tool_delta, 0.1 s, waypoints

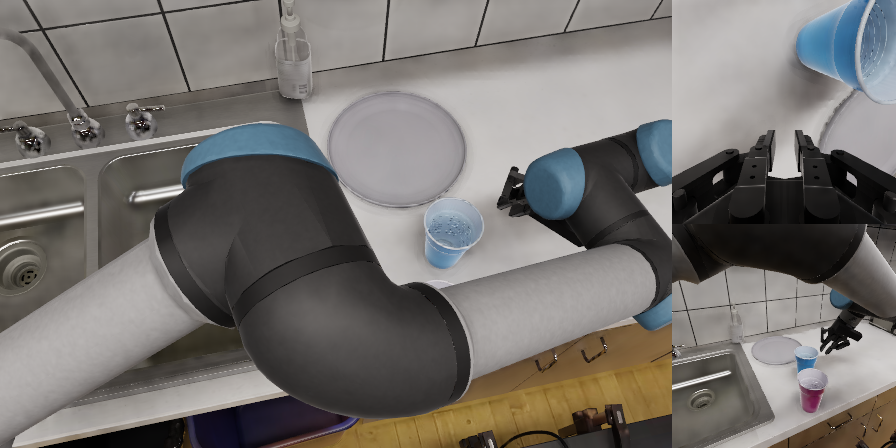R 290 802 458, -33 91 26, -85 -41 34, 19. Camera 890, 0 88 47, 100 0 0

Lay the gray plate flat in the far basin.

R454542545491502517501
